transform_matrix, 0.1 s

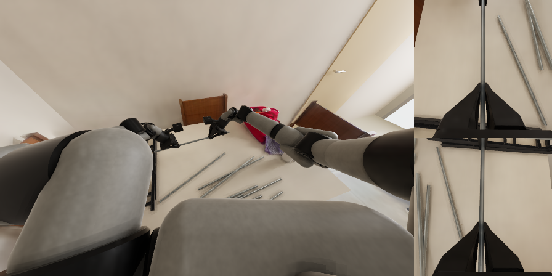R 539 42 116, -22 55 -81, 93 37 -1, 9. L 469 220 116, 20 -51 -84, -93 -37 0, 9. Base. Camera 68 61 599, 69 0 -72, 2 -100 2
right matrix: -0.296 0.929 -0.223 0.539 0.750 0.370 0.549 0.042 0.592 -0.005 -0.806 0.116; gripper: 0.009
left matrix: 0.306 -0.930 0.204 0.469 -0.779 -0.368 -0.509 0.220 0.548 -0.003 -0.837 0.116; gripper: 0.009
base: 0.000 0.000 0.000

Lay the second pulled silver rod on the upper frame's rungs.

right matrix: -0.293 0.928 -0.228 0.539 0.749 0.372 0.548 0.042 0.594 -0.010 -0.805 0.116; gripper: 0.000
left matrix: 0.310 -0.930 0.199 0.467 -0.779 -0.368 -0.508 0.219 0.546 0.002 -0.838 0.114; gripper: 0.000
